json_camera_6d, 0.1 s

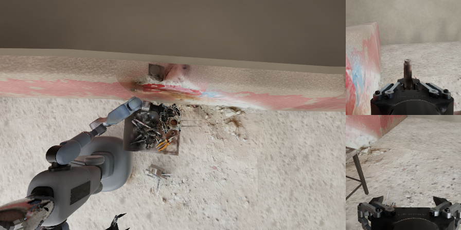R -333 789 1134, 79 -17 59, 29 95 -11, 103. L 6 -20 1173, 95 22 24, -20 97 -10, 16. Camera 1362, 0 -10 -99
{"right": {"position": [-0.333, 0.789, 1.134], "rotation": [0.545, -0.261, -0.797, 0.288, 0.951, -0.114], "gripper": 0.103}, "left": {"position": [0.006, -0.020, 1.173], "rotation": [0.258, -0.049, -0.965, -0.199, 0.974, -0.103], "gripper": 0.016}}

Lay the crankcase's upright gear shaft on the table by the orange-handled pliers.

{"right": {"position": [-0.333, 0.789, 1.134], "rotation": [0.545, -0.261, -0.797, 0.288, 0.951, -0.114], "gripper": 0.103}, "left": {"position": [0.006, -0.017, 1.173], "rotation": [0.260, -0.050, -0.964, -0.200, 0.974, -0.104], "gripper": 0.000}}
